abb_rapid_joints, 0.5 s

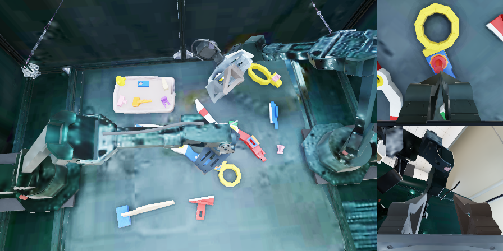R joints -46 29 11 94 114 -64, 130 -75 247, -83 46 32, 2 -54 84, 44. L joints 2 41 -29 0 78 -131, 5 -68 63, 0 1 -100, -66 75 0, 0. Camera -168 27 795, 37 -3 -93, -9 -100 -1
T_ROB_R: MoveAbsJ [-46.4,29.3,11.1,94.3,114.4,-64.3], vmax, fine, tool0;
T_ROB_R: g_MoveTo 44.5;
T_ROB_L: MoveAbsJ [2.1,41.4,-28.9,-0.3,77.9,-130.7], vmax, fine, tool0;
T_ROB_L: g_MoveTo 0.0;

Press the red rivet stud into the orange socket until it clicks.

T_ROB_L: MoveAbsJ [1.7,41.1,-29.6,-0.1,78.1,-131.1], vmax, fine, tool0;
